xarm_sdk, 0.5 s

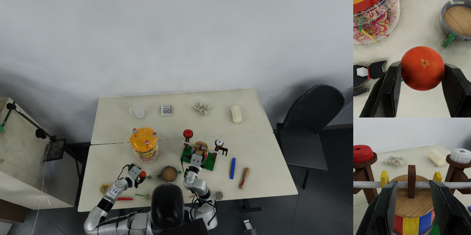R 323 -156 212, 92 -38 -10, -38 -92 1, 32. L 260 159 71, 54 -56 -63, -72 -69 -1, 37. Camera -106 -13 1159, 57 -3 -82, -5 -100 0
right.set_servo_cartesian([323.0, -156.0, 211.7, 173.9, -84.4, -16.3])
right.set_gripper_position(334)
left.set_servo_cartesian([260.0, 159.2, 71.2, -179.4, -50.8, -46.8])
left.set_gripper_position(385)

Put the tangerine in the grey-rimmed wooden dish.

right.set_servo_cartesian([322.8, -156.0, 211.6, 173.4, -84.4, -15.8])
right.set_gripper_position(340)
left.set_servo_cartesian([262.1, 96.4, 62.2, -181.9, -49.6, -55.9])
left.set_gripper_position(308)
